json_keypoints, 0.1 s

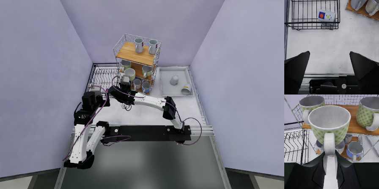R 309 103 296, 98 -17 -10, -17 -98 -3, 17. L 179 294 265, 84 0 -55, -1 -100 -2, 91. Camera -181 -1 956, 50 0 -87, -1 -100 -1
{"right": {"points": [191.7, 123.5, 308.0, 312.5, 121.3, 296.6, 306.1, 84.9, 295.5]}, "left": {"points": [78.7, 293.6, 331.2, 178.5, 238.4, 264.2, 179.8, 349.5, 266.8]}}

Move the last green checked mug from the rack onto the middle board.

{"right": {"points": [191.0, 117.1, 306.1, 310.0, 102.1, 295.7, 305.9, 82.6, 296.2]}, "left": {"points": [79.3, 293.0, 332.0, 179.4, 239.1, 264.3, 179.4, 350.4, 267.4]}}
